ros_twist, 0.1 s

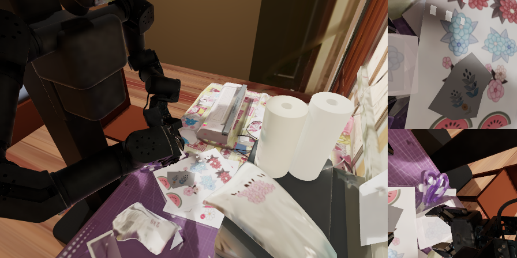R 243 -50 149, -44 37 -82, 64 77 0, 89. L 215 88 27, 40 -22 -89, -48 -88 0, 76. Camera 597 -502 754, -33 69 -65, 90 43 -1

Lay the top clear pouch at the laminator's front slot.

right_twist: {linear: {x: 0.000, y: 0.000, z: 0.000}, angular: {x: 0.00, y: 0.00, z: 0.00}}
right_gripper: {position: 0.089}
left_twist: {linear: {x: 0.001, y: 0.019, z: 0.090}, angular: {x: 0.00, y: 0.00, z: 0.00}}
left_gripper: {position: 0.068}
